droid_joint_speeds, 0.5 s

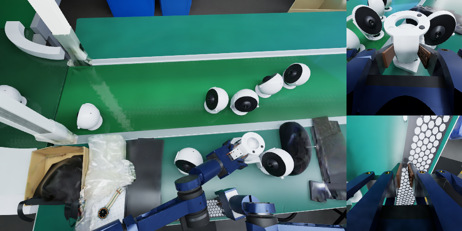R joints -21 60 -103 -109 -66 -17, 326 -187 19, -1 2 -100, -97 -26 0, 13. L joints 10 115 -31 -70 18 -22, 500 -268 119, 35 -70 -63, -89 -46 1, 44. Camera 367 1 780, 40 -2 -92, -3 -100 1

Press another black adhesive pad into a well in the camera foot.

[-0.01, 0.02, 0.01, -0.02, -0.01, 0.01, 0.81, 0.00, 0.00, 0.00, 0.00, 0.00, 0.00, 0.49]
